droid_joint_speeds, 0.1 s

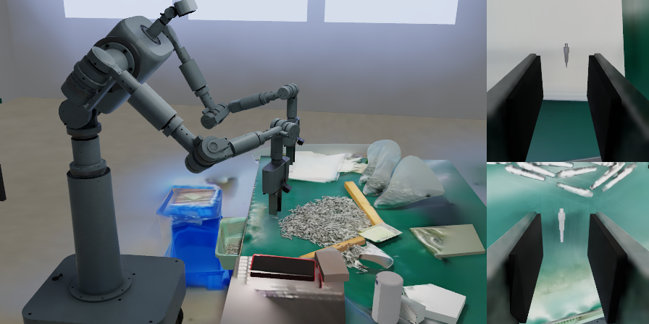R joints 3 86 39 -66 37 97 64, 514 -109 36, -1 0 -100, -35 -94 0, 28. L joints -164 -91 114 -85 -11 110 -15, 560 317 68, 0 0 -100, -19 -98 0, 28. Camera 570 -1776 821, -9 93 -34, 99 10 0

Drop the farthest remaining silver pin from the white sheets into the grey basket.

[-0.07, 0.05, -0.03, 0.13, -0.07, -0.15, -0.01, 0.80, 0.00, 0.00, 0.00, 0.00, 0.00, 0.00, 0.00, 0.69]
